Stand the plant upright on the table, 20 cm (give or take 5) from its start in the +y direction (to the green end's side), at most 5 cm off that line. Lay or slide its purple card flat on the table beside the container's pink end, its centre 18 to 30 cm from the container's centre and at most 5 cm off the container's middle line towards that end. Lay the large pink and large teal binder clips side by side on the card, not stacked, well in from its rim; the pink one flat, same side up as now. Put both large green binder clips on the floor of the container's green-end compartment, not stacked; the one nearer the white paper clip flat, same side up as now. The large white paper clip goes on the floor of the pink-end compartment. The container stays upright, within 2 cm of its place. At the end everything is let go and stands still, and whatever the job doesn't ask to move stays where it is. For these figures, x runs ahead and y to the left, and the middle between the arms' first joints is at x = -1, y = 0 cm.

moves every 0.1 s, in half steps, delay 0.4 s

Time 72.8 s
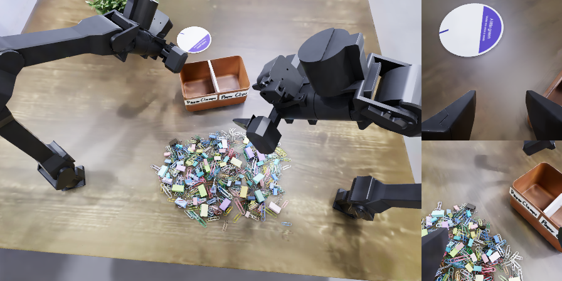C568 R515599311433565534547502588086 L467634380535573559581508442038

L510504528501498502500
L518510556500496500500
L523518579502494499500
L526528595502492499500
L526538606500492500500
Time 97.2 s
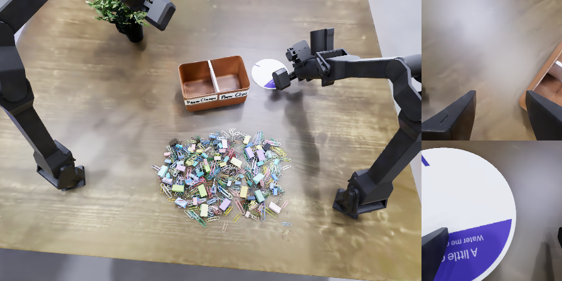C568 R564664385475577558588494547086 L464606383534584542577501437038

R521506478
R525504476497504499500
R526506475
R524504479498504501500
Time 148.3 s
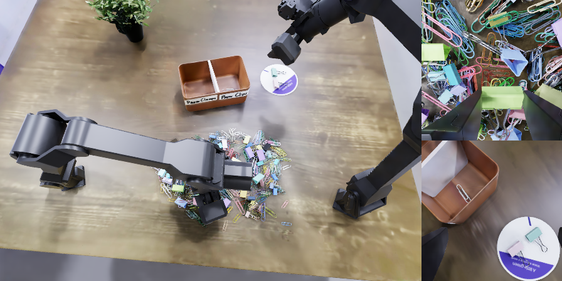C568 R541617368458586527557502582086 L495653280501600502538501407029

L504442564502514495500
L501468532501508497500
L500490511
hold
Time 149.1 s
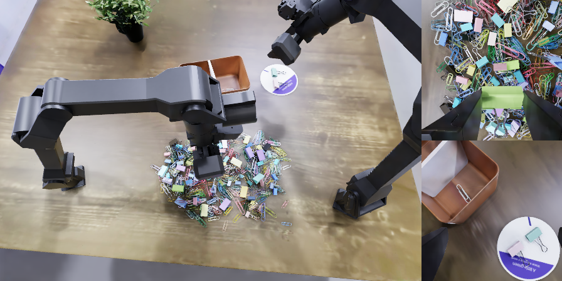C568 R541617368458586527557502582086 L497632300507600502521501402029

L515498559504500494500
L523498619508500488500
L520498672511500486500
L504496705515498485500
L484496714518500486500
L465496701519500489500
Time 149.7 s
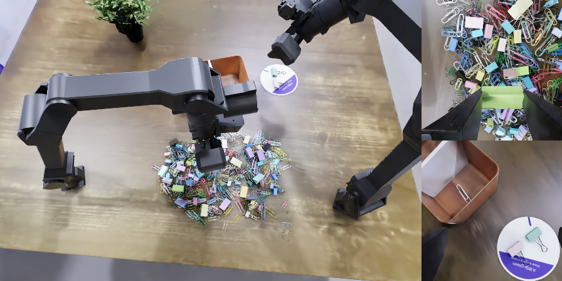C568 R541617368458586527557502582086 L498632308509600503522501402029

L457496662517500495500
L469498600512500497500
L487500540
L499500507
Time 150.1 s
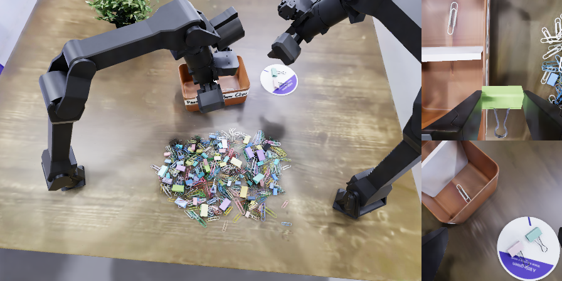C568 R541617368458586527557502582086 L498633348519597513523508403029

hold
hold
hold
hold
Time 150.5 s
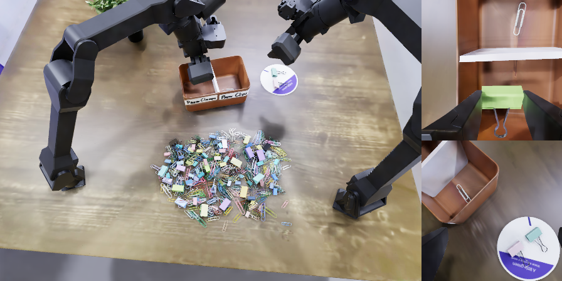C568 R541617368458586527557502582086 L493633366521596519523514404029

L500514500499500503500
L500526500495500504500
L501532502495500504500
L501530502496500506500
L499528503496500506500
L498520501
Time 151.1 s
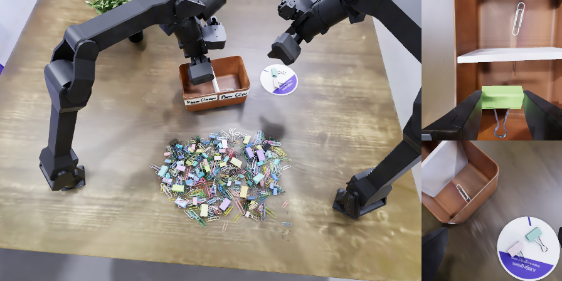C568 R541617368458586527557502582086 L493634366521596518523513404029

L499518503499500503500
L500524504498498505500
L499530503497498508500
L499532503497498508500
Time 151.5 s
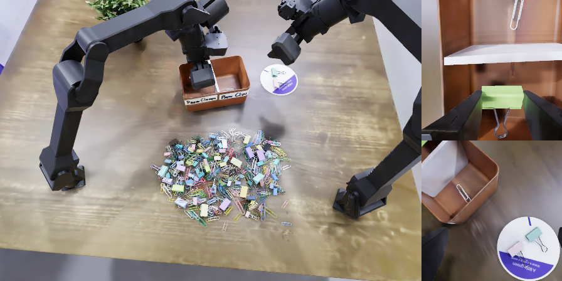C568 R541617368458586527557502582086 L493640365517597515522511403029

L499528503
L499528503498500505500
L500530504500500509500
L500528504501498508500
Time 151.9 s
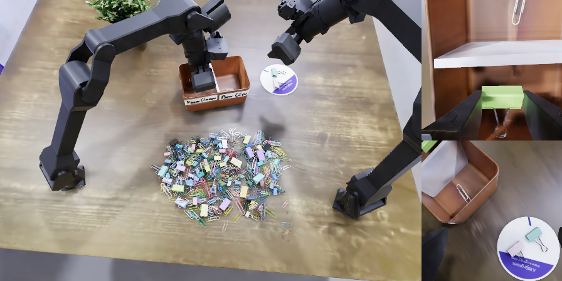C568 R541617368458586527557502582086 L493645366514598513522510403029

L498530505501498508500
L497526503501500508500
L499518503
L501514502
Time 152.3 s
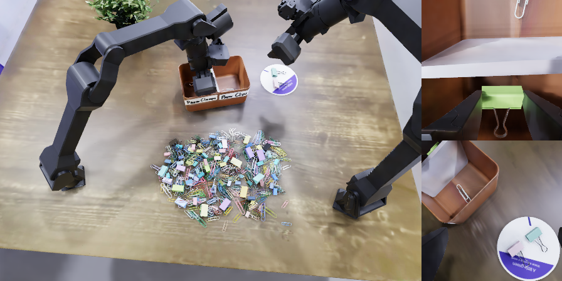C568 R541617368458586527557502582086 L493651366509599512522510403029

L501508502500500500514
L500502500500500500511
L500498500500500500506
hold
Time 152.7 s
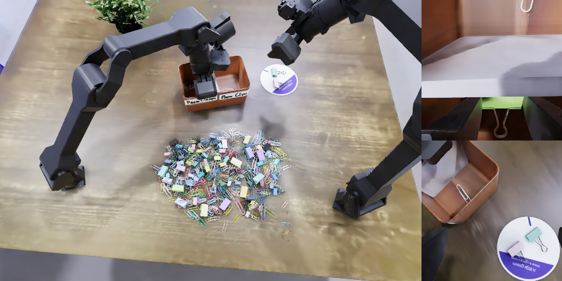C568 R541617368458586527557502582086 L492655367505599513522512403029

hold
hold
L501476497499500494500
L500452496499500487500
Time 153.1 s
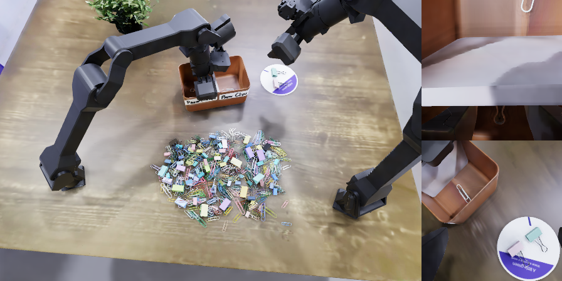C568 R541617368458586527557502582086 L492656367505599513522512403038

L500428496502502484500
L500416496504502483500
L495414474502508490500
L491416454502512495500
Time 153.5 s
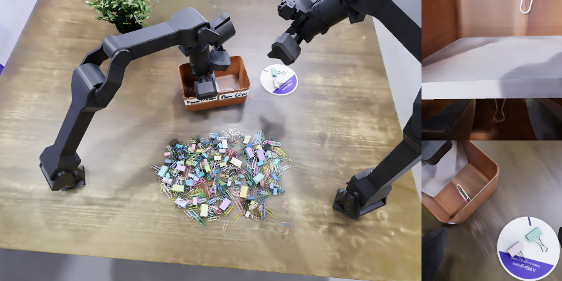C568 R541617368458586527557502582086 L493653366507599513522511403039

L490434446501516502500
L488450448499516503500
L492474471499508503500
L498492490
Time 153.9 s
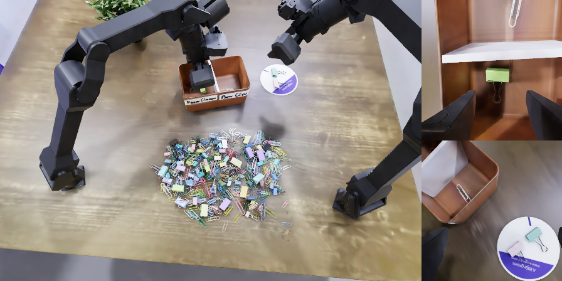C568 R541617368458586527557502582086 L492637363516598514520511403039

hold
hold
hold
hold
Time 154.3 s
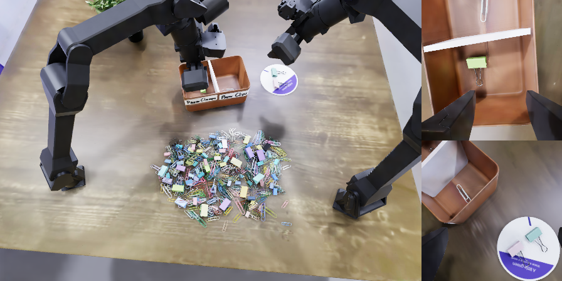C568 R541617368458586527557502582086 L491628355516598512511510401039

L503502492500506500500
L510508467502520504500
L519516433502538506500
L524524400504556509500
L523532377503568512500
L514538357503580512500
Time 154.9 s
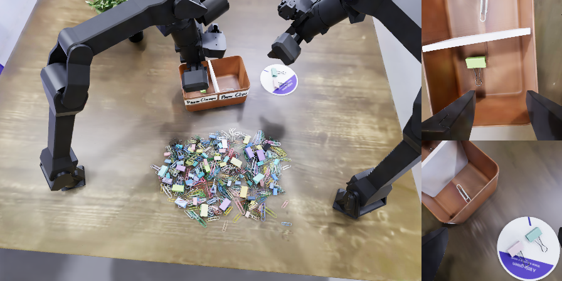C568 R541617368458586527557502582086 L491629354516598512509510401039

L498544344503588512500
L481548340504594514500
L464550346504594514500
L451552356505592511500
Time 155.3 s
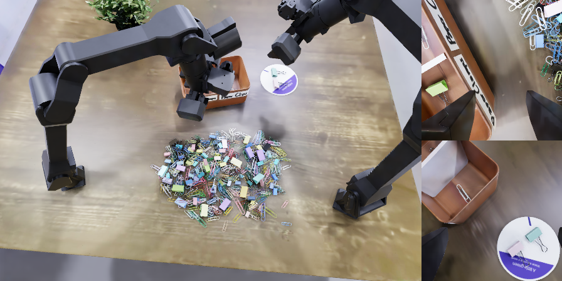C568 R541617368458586527557502582086 L495634333514599507468511406039

L440550371504586509500
L436544393501576508500
L440538417501564508500
L451528443502548506500
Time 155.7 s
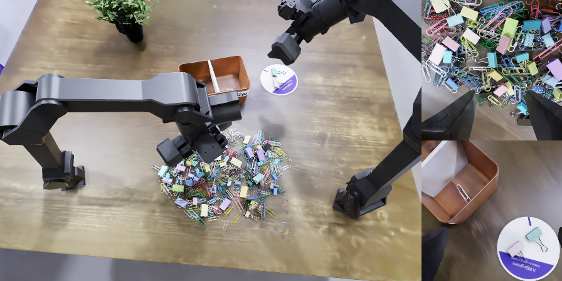C568 R541617368458586527557502582086 L491643302508600501417507445039

L469516468501528502500
L488506488500510500500
hold
hold
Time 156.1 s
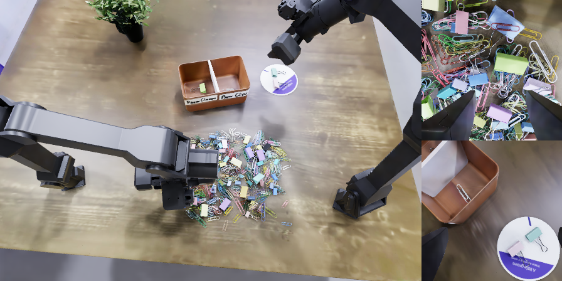C568 R541617368458586527557502582086 L479651282502600499400502492039

hold
hold
L503512501500506500500
L505522502500510500500
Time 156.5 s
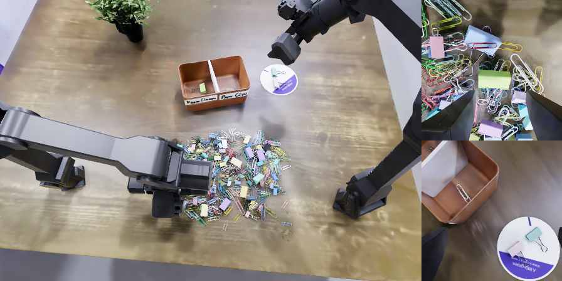C568 R541617368458586527557502582086 L476652279501600499400501500039

L507530501500512500500
L505520502500508500500
L503520501
L500526500
L499524498
L500516500
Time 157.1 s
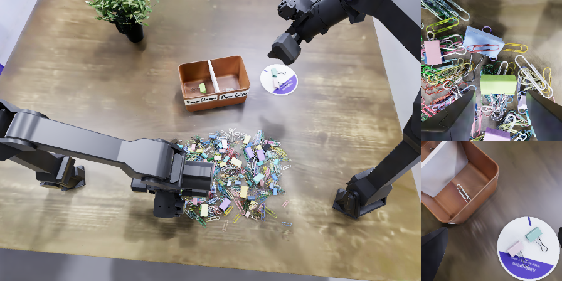C568 R541617368458586527557502582086 L477656280501600499400501506039

L500512500
L499508498500500500485
L502502499500500500485
L500500500500500500494
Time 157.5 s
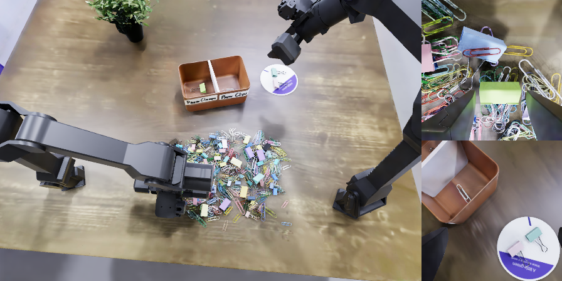C568 R541617368458586527557502582086 L477660280501600499400502507039

L500500500500500500495
L500500500500500500495
L500500500500500500495
L500488500500500500505
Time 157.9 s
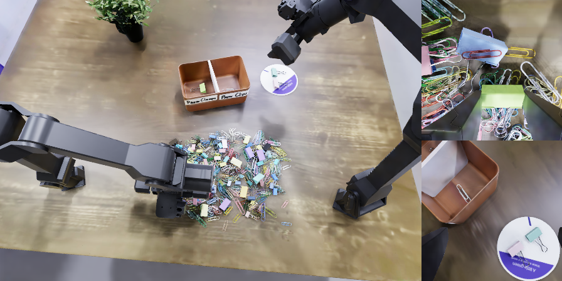C568 R541617368458586527557502582086 L477661280502600499400502507029

L498474501
L498456501
L500446500
L506434524499492498500
L512426547501486497500
L519422568501480493500
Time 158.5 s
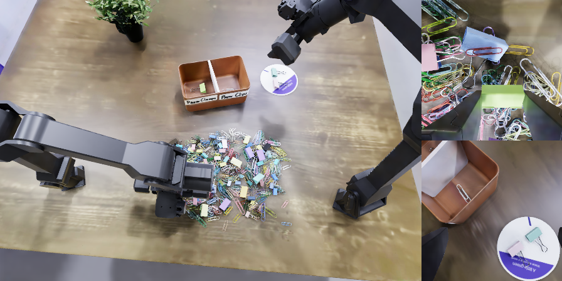C568 R541617368458586527557502582086 L477658280502600499400502507029

L520422576501478493500
L518434571499478494500
L515446561500482496500
L509472531499490498500
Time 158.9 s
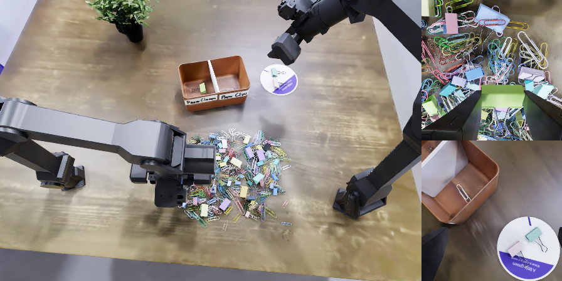C568 R541617368458586527557502582086 L479645286503600499400503500029

L504490509
hold
hold
hold
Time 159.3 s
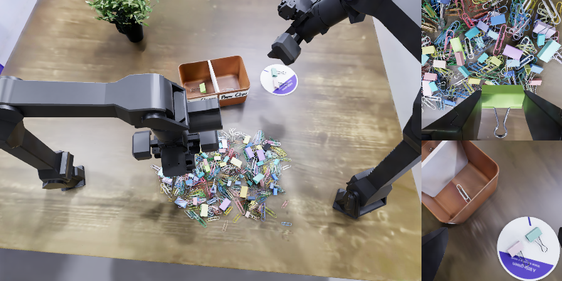C568 R541617368458586527557502582086 L482633299507600500401507486029

L502500504500498500500
L508500514499488498500
L515496529498474496500
L521494543498460496500
L526494556498448494500
L529494568497440493500
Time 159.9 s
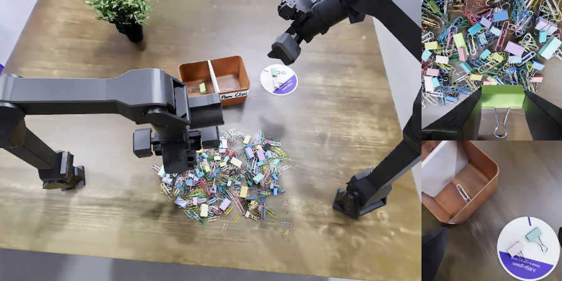C568 R541617368458586527557502582086 L483633300507600500401506485029

L529494581497432493500
L526494589495428493500
L520496596494424492500
L515498600493424490500
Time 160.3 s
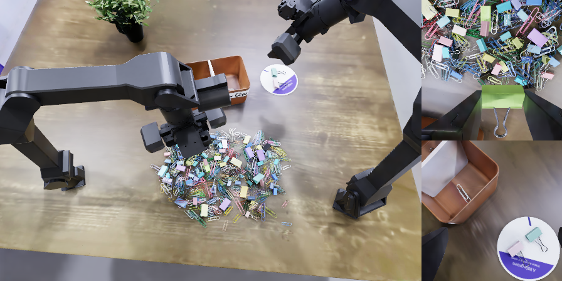C568 R541617368458586527557502582086 L487632309509600501410509456029

L511500600495424489500
L505500598496426491500
L498502597494430492500
L495500589496436491500
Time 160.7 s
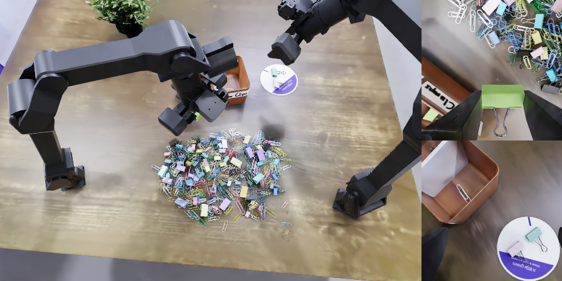C568 R541617368458586527557502582086 L492631327513599505444511418029

L490502578496446491500
L490502563497456493500
L492502547498466494500
L495502528498480496500
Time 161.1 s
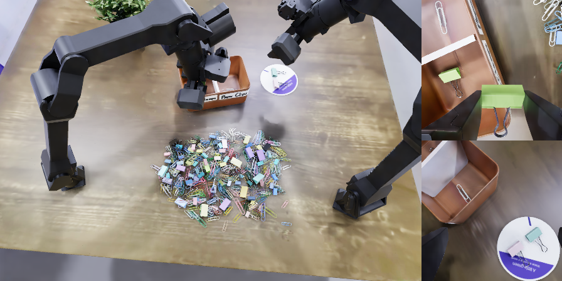C568 R541617368458586527557502582086 L493632347515598510492511401029

L500502509499492498500
hold
hold
hold
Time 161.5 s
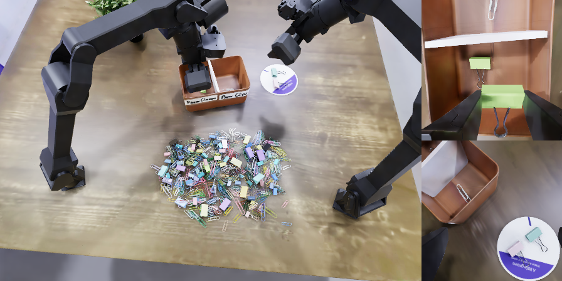C568 R541617368458586527557502582086 L491633358516598513521509403029

hold
hold
hold
hold
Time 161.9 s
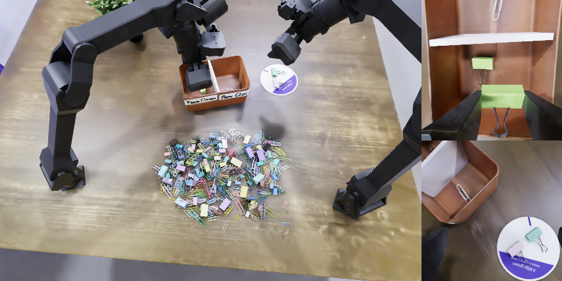C568 R541617368458586527557502582086 L491633359516598513522509403029

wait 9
L500512500499500503500
L502524499495500504500
L500530500494500507500
L502528499496500506500
L501528497496500506500
L499520498
L499520498495500504500
L499524498493500505500
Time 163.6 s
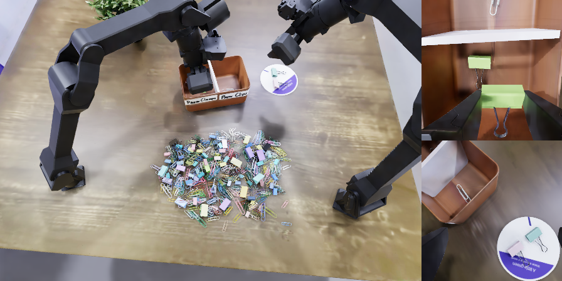C568 R541617368458586527557502582086 L491637359513599510522507403029

L502528499491500504500
L502530499491500504500
L501528497493500503500
L501528497493502505500
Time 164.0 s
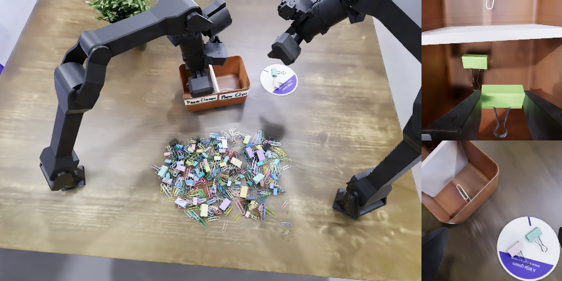C568 R541617368458586527557502582086 L491642358509599508522505403029

L501518497495502504500
L501518497492500501500
L503522497489500500500
L503528497487500501500
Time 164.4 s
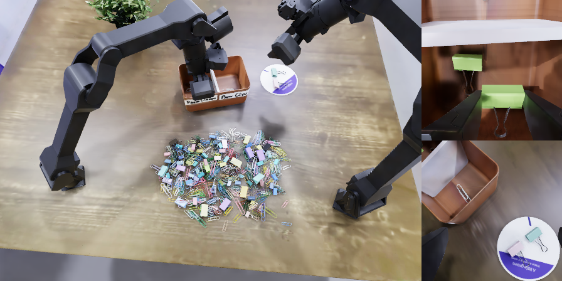C568 R541617368458586527557502582086 L491647358506600502523501403029

L501526497490502502500
L501520497494502501500
L500516500
L500508500500500500514
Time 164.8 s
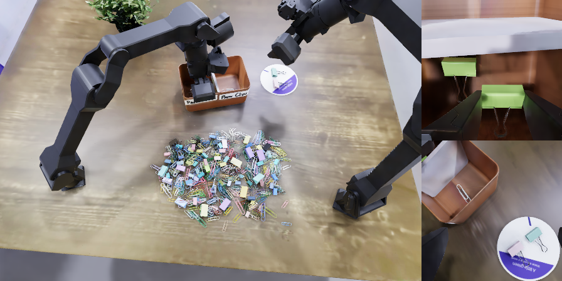C568 R541617368458586527557502582086 L491653358504600496522495403029

L500500500500500500511
L500498500500500500506
L502498499
hold
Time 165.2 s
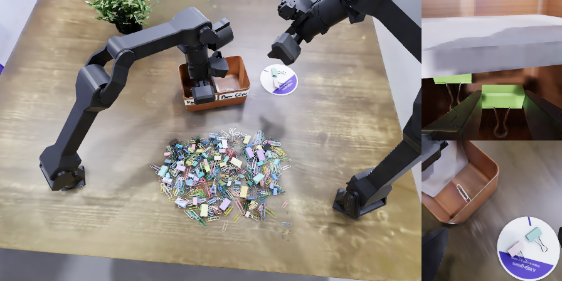C568 R541617368458586527557502582086 L491657357504600492521491403031

hold
L499474503508498499500
L497454503516498497500
L498430505524498494500
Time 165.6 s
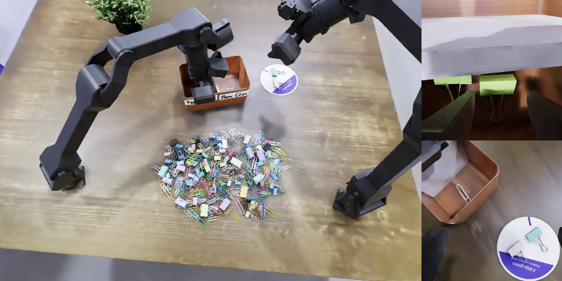C568 R541617368458586527557502582086 L491657357504600492521491403040

L498420505524500490500
L486418497517494484540
L473422492512488477540
L460438487506482473533
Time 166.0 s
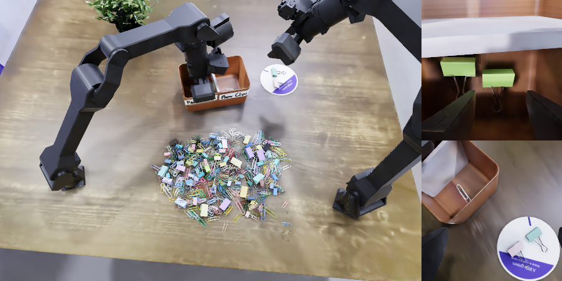C568 R541617368458586527557502582086 L491651358505600499522498402039

L452450484503480471511
L452458484500480474500
L456462484500480476500
L474476491501488487500
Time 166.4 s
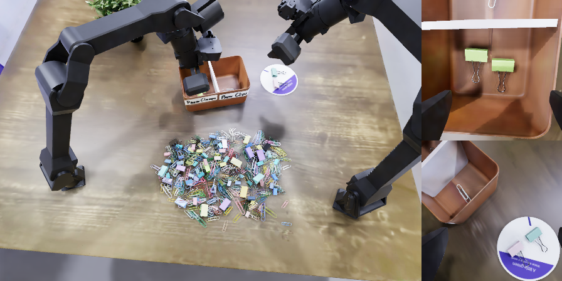C568 R541617368458586527557502582086 L487635357517598511527506404080

L492492497500496496500
hold
hold
hold
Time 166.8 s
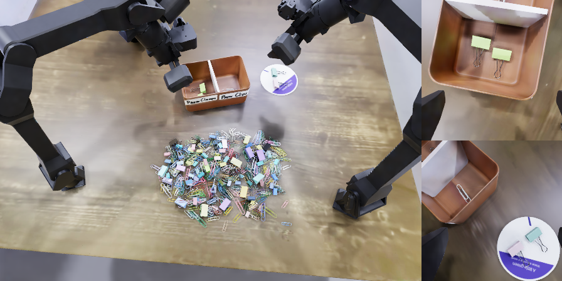C568 R541617368458586527557502582086 L478627354531594515541501409086

hold
hold
hold
hold
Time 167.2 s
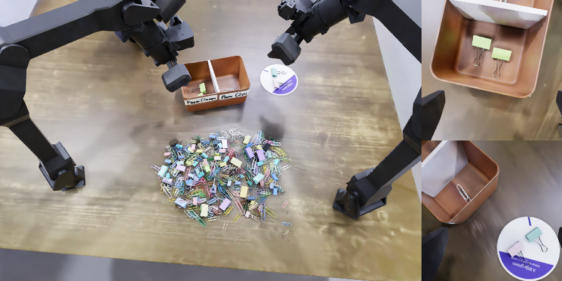C568 R541617368458586527557502582086 L477626354532593516542501409086

hold
hold
hold
hold
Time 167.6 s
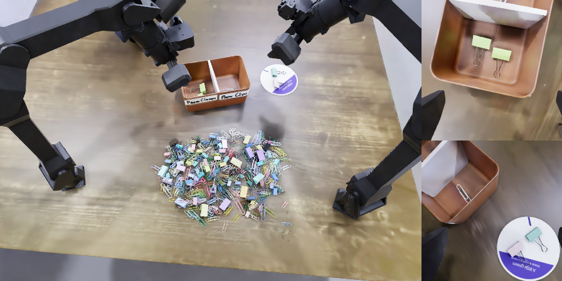C568 R541617368458586527557502582086 L477626354532593516542501409086

hold
hold
hold
hold
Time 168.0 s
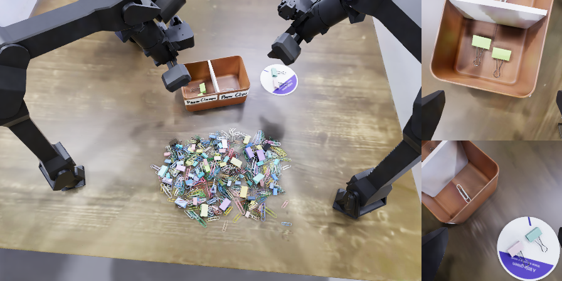C568 R541617368458586527557502582086 L477626354532593516542501409086

done
